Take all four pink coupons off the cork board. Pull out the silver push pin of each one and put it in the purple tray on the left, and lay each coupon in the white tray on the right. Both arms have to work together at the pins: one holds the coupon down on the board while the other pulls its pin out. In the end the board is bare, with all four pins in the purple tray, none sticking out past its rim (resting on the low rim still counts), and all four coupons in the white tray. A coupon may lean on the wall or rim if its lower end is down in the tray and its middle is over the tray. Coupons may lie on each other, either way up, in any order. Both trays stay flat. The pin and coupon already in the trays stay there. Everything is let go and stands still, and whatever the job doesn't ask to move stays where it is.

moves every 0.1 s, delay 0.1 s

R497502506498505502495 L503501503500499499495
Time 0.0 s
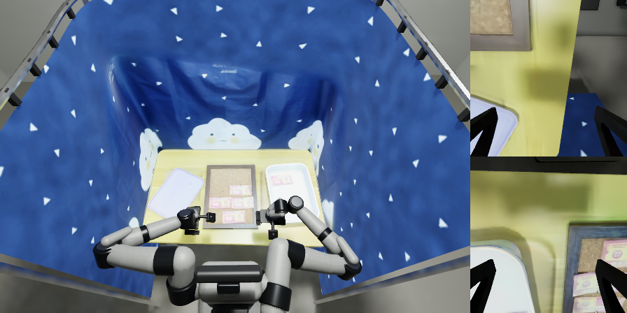C556 R537802354497600498400497499089e598744296 L446802351499600498503498400089e392715299

R495504514496511504495 L508502505500499498495
R493505519494515506490e495501512 L514503512501498497490
R492503522495516507490e495496514 L517506516501496497490
R493502525496516507490 L523507522501495496490e512514525
R492502525495516507490 L527508524500495495490e514516527
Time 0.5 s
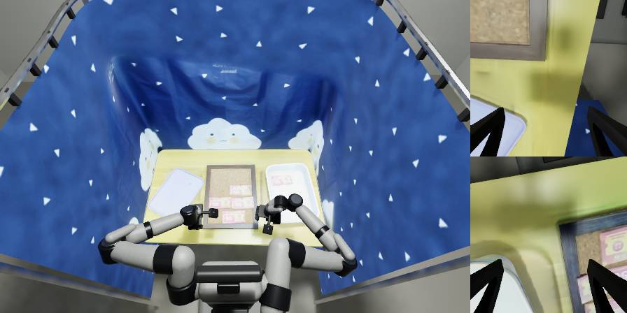C556 R533806359487599489403489521073e596746299 L450804357502600499508499400074e394719304

R493501514497510505490e497495510 L518503517501497497490
R494502513497510504490e498491510 L520503517501497496490
R497501520496513504490 L522508520501495495490
R499501518497511504490 L520506516501497496490
R493501515497510505490 L520506513500497496490
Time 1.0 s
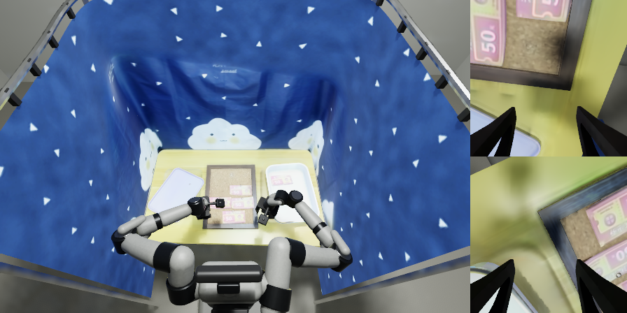C556 R530809366475596485411484543052e593748303 L459806369508600503515501401053e399727314

R492503518495513506490e495499510 L522508520500495496490
R495502514497510505490e497494509 L518506516501496497490
R495499516497510504490 L522505514500497496490
R493501520496514506490 L523507521500495495490
R495502516497510505490 L520505517501496496490
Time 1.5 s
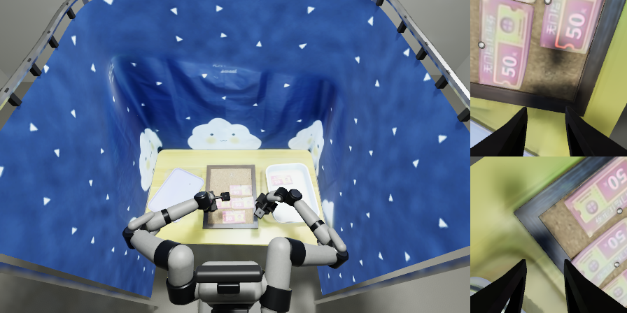C556 R526811373464592483423481560031e591749306 L467809378513599505523502403033e405735320

R494501515497510505490 L520506514501497496493
R493503518495514506490e494503508 L523507520501495495500
R495502514496510505490e496499507 L519505517501496496500
R496502515496510504492 L520505515500497496500e517509511
R492501521496514506494 L522507521501495496500e522511513
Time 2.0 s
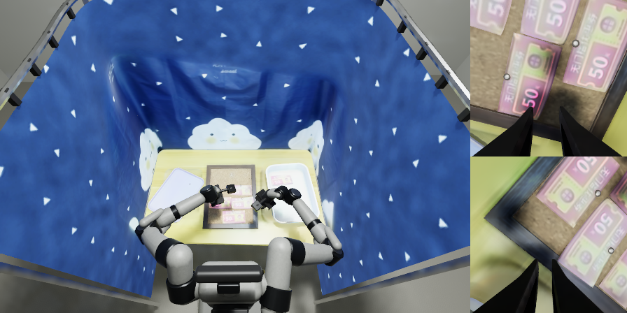C556 R523814379453587483438481576009e588753309 L475812388519598508531502405024e413742325

R494501515497510505495 L519504517501497497500
R494502514497510505500 L524502516501498495500
R494503519495514506500 L526506522501496495500
R495503514496510505500 L520505516501496496500
R494503513496510505500 L523504515501497496500
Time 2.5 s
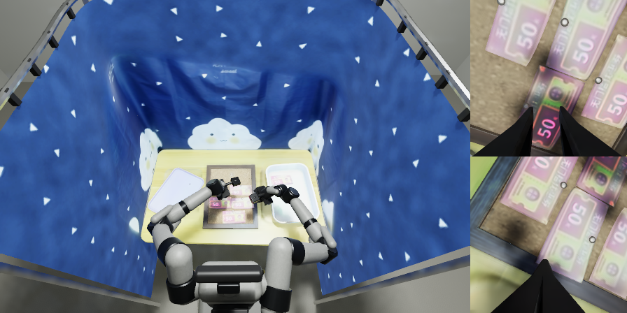C556 R520816386443581487456483588000e584757311 L483815398523597511539501408024e422747331

R493504519495514506500 L524505522502496495500
R496503515497511505500 L520503518502497496500
R494503513496510505500 L522505515501497496500
R494503517495514506500 L525507523502495495500
R495502514497511505500 L520504517502497496500
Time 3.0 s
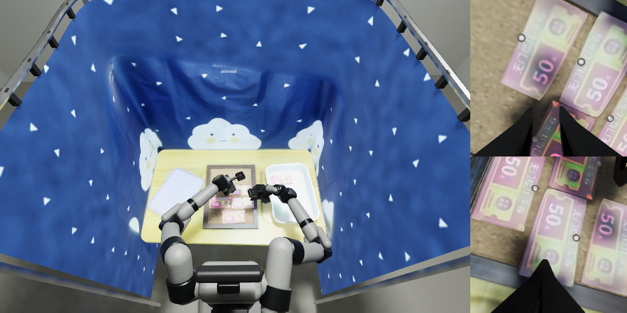C556 R516818393435575493475488596000e580761313 L491817408528595515546501411024e432751334

R495503513496510505500 L523504514501499497500
R495504516495512505500 L523506520501498497500
R496502513497509504500 L519504515500498497500
R494502514498507504500 L518500509
R495504518497509504500 L514500510
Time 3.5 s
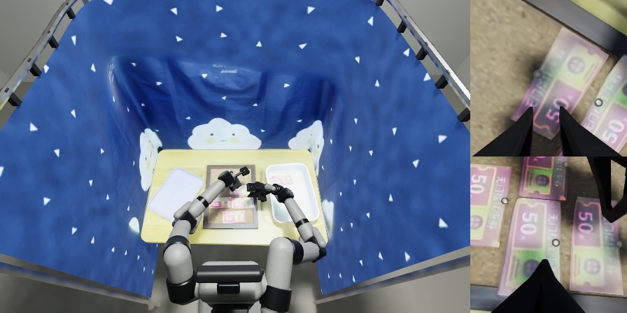C556 R513820398428570499492493599000e576764314 L499821416530594517551500414024e444752337

R495503518497508504500 L512500509501500498500
R495500515498506503500 L511500506
R497499513499505502500 L509500505
R498498512500505502500 L507501503
R499498511500504501500 L507498503
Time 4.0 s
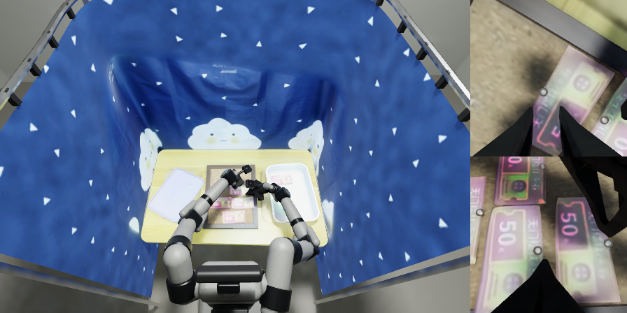C556 R510824403425566503503499600000e571767317 L502822420531593518551500414024e450751339

R500498509499504501500 L507498503
R500498509500504501500 L506498502501500499500
R500498510500503501500 L505499502
R500498509499503501500 L505499502
R500498508500503501500 L505499502
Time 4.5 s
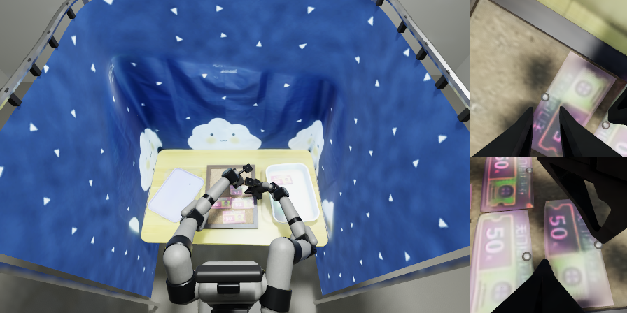C556 R509824406424565506508501600000e569768318 L503822421531593519551500414024e452750339

R501497507 L504499501
R502497505 L503499501
R503497504 L503499501
R502497504 L503499501
R502497504 L502499501
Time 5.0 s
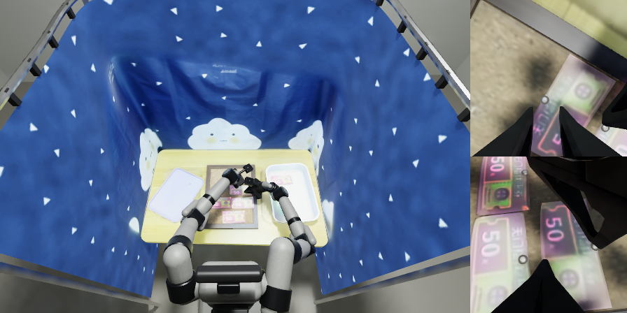C556 R508825407424564506509501600000e568769318 L504822421532593519551500414024e452750339

R503497504
R502497503
R501498502
hold
hold
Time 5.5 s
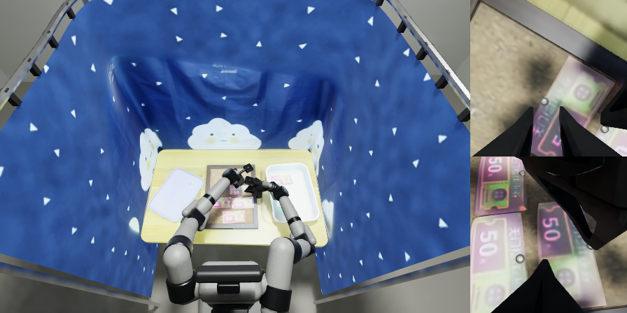C556 R509824408424564507510500599000e568768318 L504822421532593519551500414024e453750339

R501502501 L500502500
R501504502 L499504500
R500505502 L499504500
R498502501 L499503500
R499502502 L500504499
R500504502 L500505499
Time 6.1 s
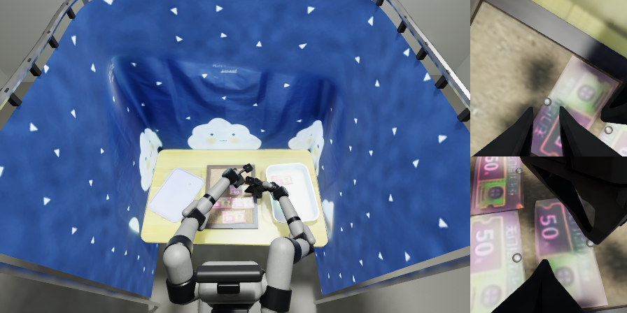C556 R509825409423564508511502599000e567769319 L504823422532593520551501414024e453750339

R500505502 L499506499499499499500
R499504501 L499505499
R500503502 L499505499
R500504502 L500505499
R500505501 L500505500
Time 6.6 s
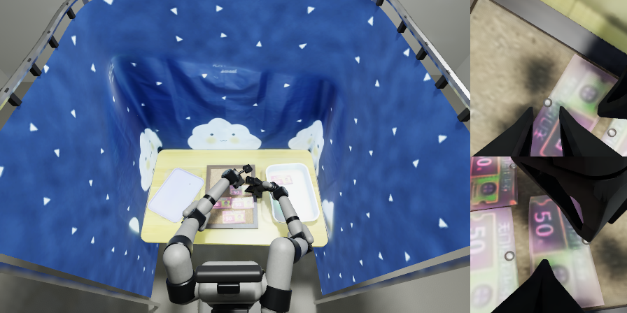C556 R509827410424564508512501599000e565769320 L503825422532593519552500414024e453750339

R499504500 L500504500
R500504501 L500504499
R500504502 L500504499
R499505501 L499506499
R498503500 L499505499
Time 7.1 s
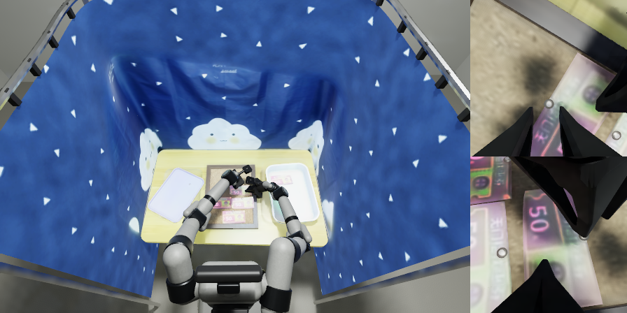C556 R510830411424564509512501599000e564769321 L503827422532593519552500414024e454751339

R499503499 L500502499
R500502499
R500503499
R499503499
R499504498
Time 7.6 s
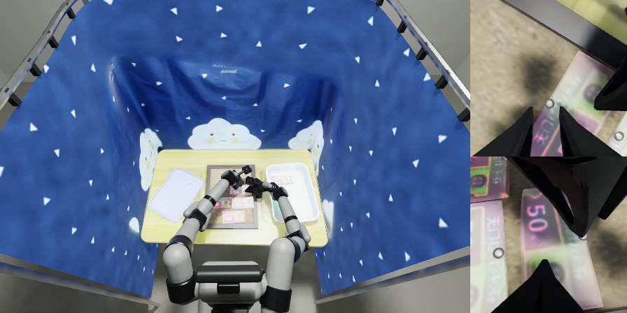C556 R509831412423564509512501599000e563769322 L502827422532593519552500414024e454751339

R500505498
R500500500500500500500
hold
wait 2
L501502500
L503503500
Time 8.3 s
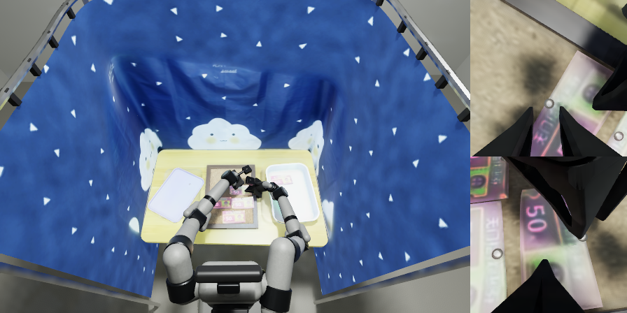C556 R509830412423563509512501599000e562769322 L503827422532593519552500414024e455751339

L503504500
L504504500
L502503500
L501504500
L499505500
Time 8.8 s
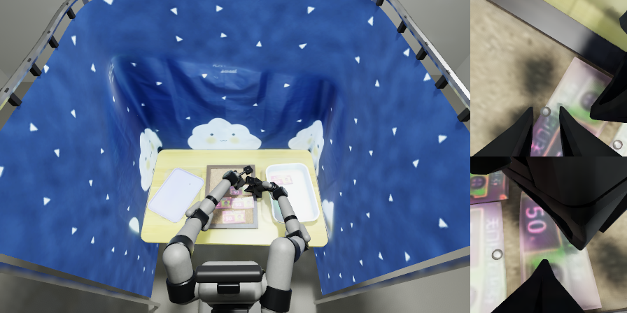C556 R509830412423563509512500599000e562769322 L504829422533593519552499414024e457751339

L498505499
L498504500
L499503501
L499504500
L500503500
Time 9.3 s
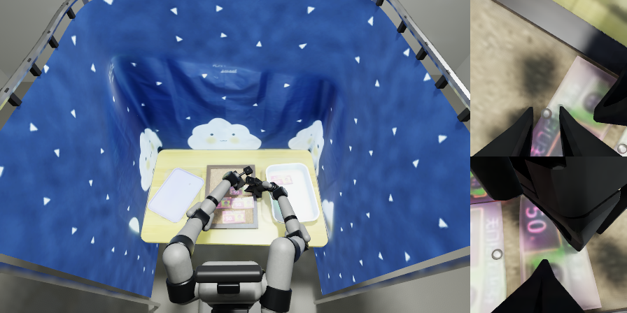C556 R509830412423564509512500599000e562769322 L504831422533593519552499414024e458751339

L499504500
L498504500
L499504500
L499504500
L500500500
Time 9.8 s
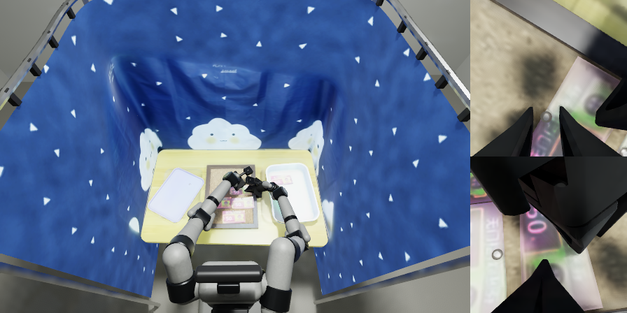C556 R509830412423564509512500599000e562769322 L505831423533592519552500414024e459751339

L500500500
L500500499
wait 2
L498501499
R500501500 L498501499
L498502499
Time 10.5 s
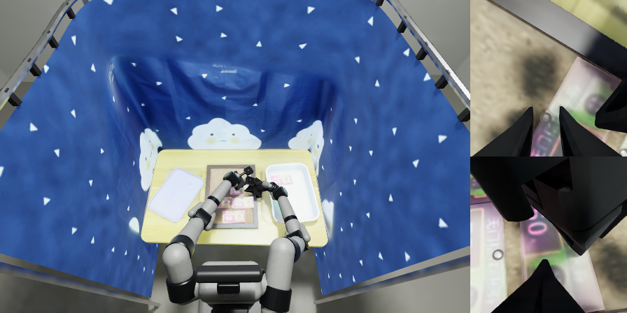C556 R509830412423564509512500599000e562769322 L505831423533593519552500414024e459750340

L498502500
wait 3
R500501500
R500502500
hold
hold
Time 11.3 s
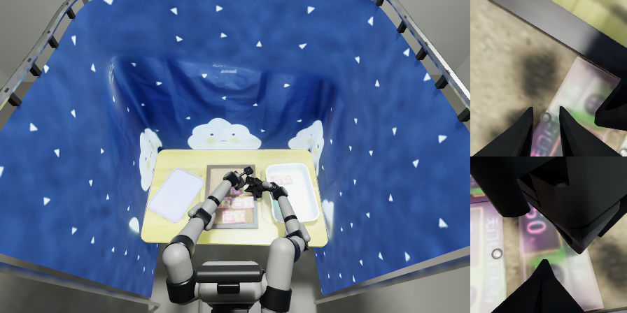C556 R509831412423564509512500599000e562769322 L505831423533593519552500414024e459750340

hold
hold
L499497499
L499493499
L496495499
L497498499
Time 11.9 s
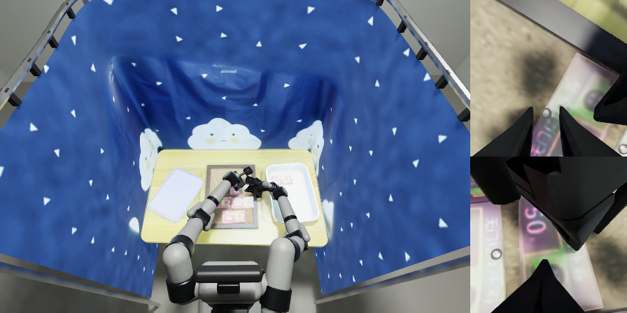C556 R509831412423564509512500599000e562769322 L504831422532593519552500415024e458751339

L500500499
L501502499
L502502500
L502501501
L503500500
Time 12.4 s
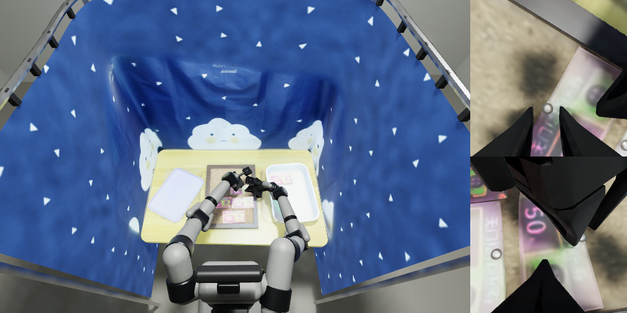C556 R509831412423564509512500599000e562769322 L503831422532593519552500415024e457751339

L503500500
L503500500
L503500500
L503500500
L503500500
L503500500
L503500500
L503499500
L503498500
L503498500501501499495
L503498501501500499495
L501500500500500500490
L501499500501500500491
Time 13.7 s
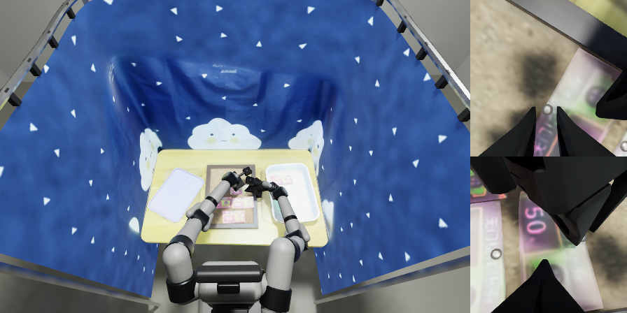C556 R509831412423564509512500599000e562769322 L503831422532593519552500415017e457751339

L502499500501501499493
L499500501500500500495
L500500500500500500495
L501499500500500500495
L501499500500500500495
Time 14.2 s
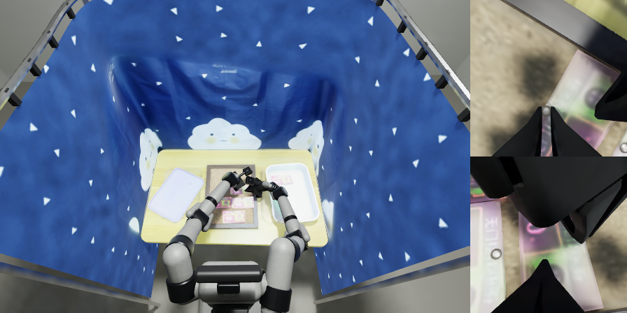C556 R509831412423564509512500599000e562769322 L503831422532593520552500415008e457751339

L500500500500500500505
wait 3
L500499501
L501497502
L502494503
L501493502
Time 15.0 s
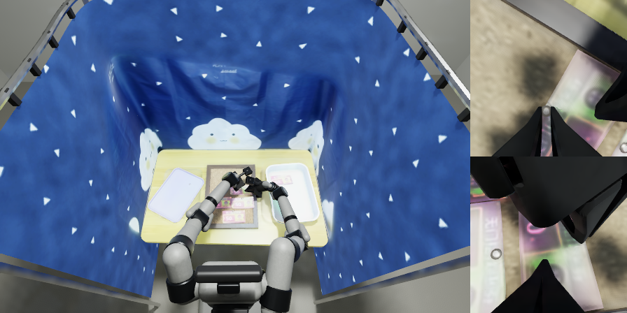C556 R509831412423564509512500599000e562769322 L503831422532593520552500415008e457751339

L502491502
L500490502
L497490502
L493492502
R500493500 L486492501
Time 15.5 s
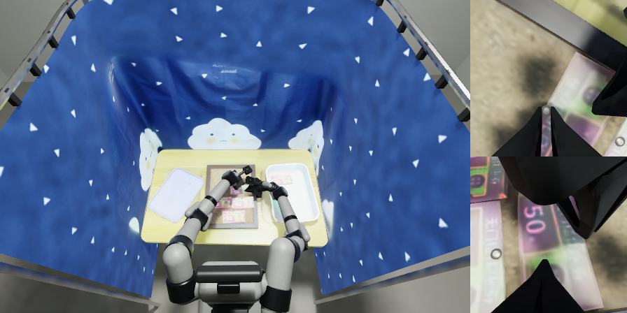C556 R509831412423564509512500599000e562769322 L503828423533592520552500415008e455751339

R500487500 L481492500
R498483502500499497540 L473490501
R494483503500498494540 L468489501
R490487504500496489540 L464492501
R490488508501495486540 L462494502
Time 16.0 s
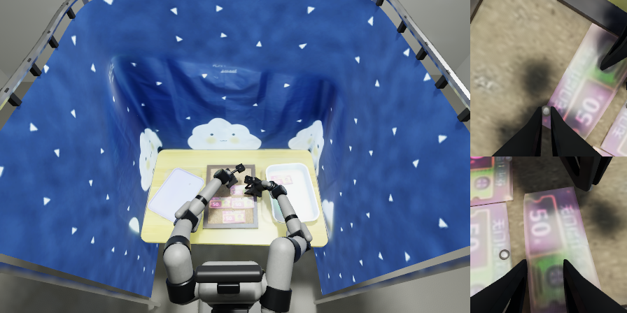C556 R509828411428569507511502599038e564767322 L492824423533592520552500415008e444751338

R493489508501497492531 L477497501
R491490506501497493515 L481498501
R492495504500497490500 L485497501
R492495504500497491500 L483497501
R491492506500497492500 L482499501
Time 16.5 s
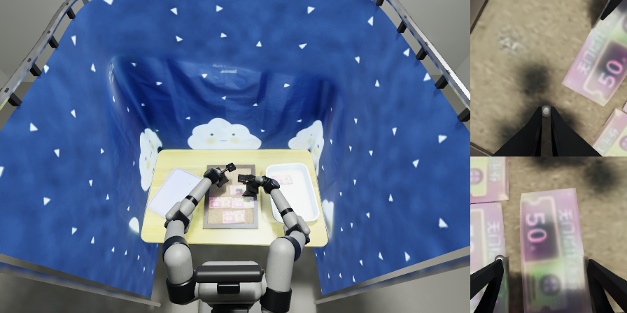C556 R506827413442581503505500600075e562762327 L479823423532593520553500415008e436750336

R493495505499497491500 L488498501
R492496504500497492500 L492497502
R493495504500498495500 L495497502
R495497504500498495500 L497497501
R497500503500499495500 L496497501
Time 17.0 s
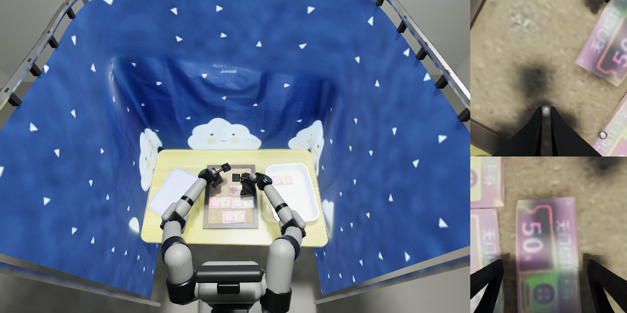C556 R504827414453588500501500600075e557759331 L473823423531593519552500415008e432750335

R494500502500499496500 L497497501
R495499502 L499497501
R497499502 L501497501
R498500502 L502497501
R499501502 L502497501
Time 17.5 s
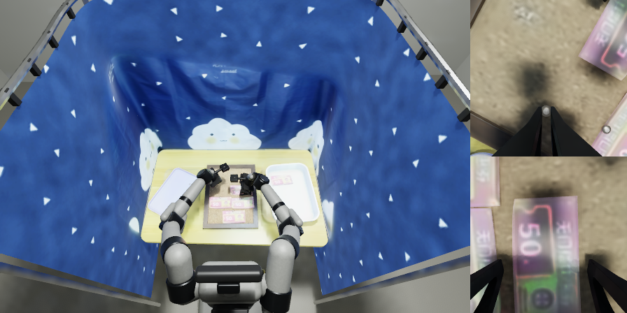C556 R503829414457590499500501600075e555758333 L471823423531593519553500415008e431749335

R498498502 L502497501
R497496502 L502497502
R497496502 L501498501
R497496502
R497496502
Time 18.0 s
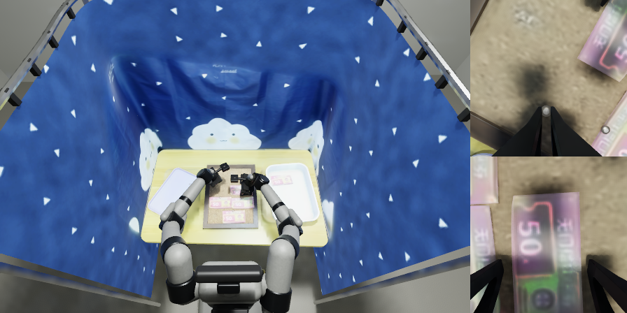C556 R503830414457591499500501600075e555758333 L472822423532593520552500415008e431749335

R497497502
R498497501
R499498501
hold
hold
